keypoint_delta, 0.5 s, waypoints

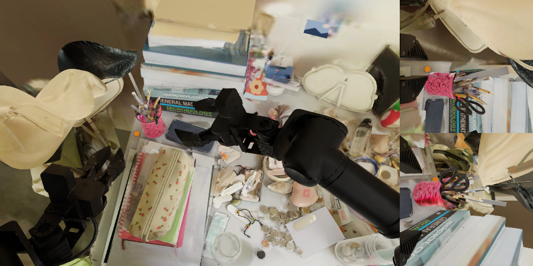R -40 625 363, -76 50 43, 49 0 87, 87. L -221 625 260, 15 47 87, 99 0 -17, 25. Camera 744, 0 89 46, 100 0 0

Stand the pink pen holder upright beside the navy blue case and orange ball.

done
